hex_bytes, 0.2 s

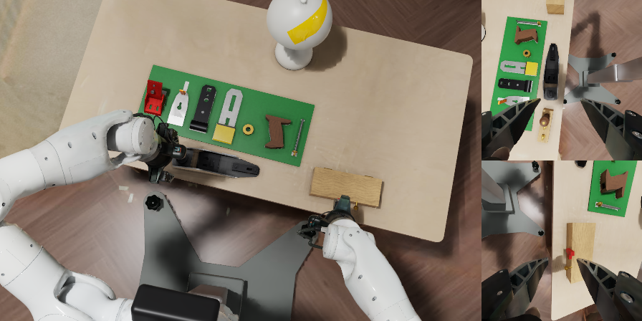R 247 1300 122, 8 94 34, 19 -35 92, 56. L -182 1210 255, 25 97 -3, -14 1 -99, 70. Camera 1413, -1 98 21, 100 1 0

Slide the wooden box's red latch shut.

done
